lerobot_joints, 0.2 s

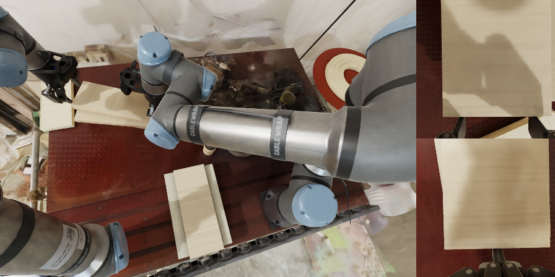R joints -36 -107 -107 -50 91 -12, 443 31 101, 5 11 -99, 91 -41 0, 0. L joints -79 -108 -104 -62 84 124, 564 307 93, -5 -11 -99, -91 41 0, 72. Camera 83 -1 748, 30 -19 -93, -24 -96 12
{"right_j1.pos": -35.7, "right_j2.pos": -106.8, "right_j3.pos": -106.7, "right_j4.pos": -49.8, "right_j5.pos": 91.3, "right_j6.pos": -11.7, "right_grip.pos": 1, "left_j1.pos": -79.4, "left_j2.pos": -107.6, "left_j3.pos": -104.0, "left_j4.pos": -62.2, "left_j5.pos": 84.3, "left_j6.pos": 124.4, "left_grip.pos": 82}

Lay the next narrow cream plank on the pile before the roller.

{"right_j1.pos": -35.5, "right_j2.pos": -106.2, "right_j3.pos": -105.9, "right_j4.pos": -50.8, "right_j5.pos": 91.5, "right_j6.pos": -11.6, "right_grip.pos": 0, "left_j1.pos": -79.8, "left_j2.pos": -107.1, "left_j3.pos": -103.4, "left_j4.pos": -63.9, "left_j5.pos": 84.0, "left_j6.pos": 124.3, "left_grip.pos": 81}
